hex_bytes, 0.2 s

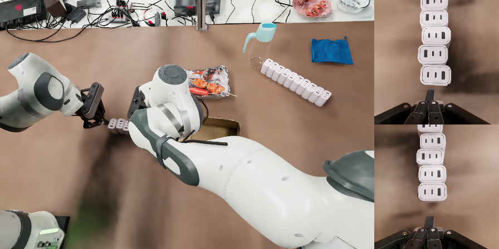R -160 735 365, -30 95 5, 18 0 98, 0. L -360 746 407, 31 95 -5, -16 1 -99, 0. Camera 782, -5 89 46, 100 5 0

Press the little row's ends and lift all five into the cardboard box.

8008037FD800800800FFE8067FD7FD800800800FFE
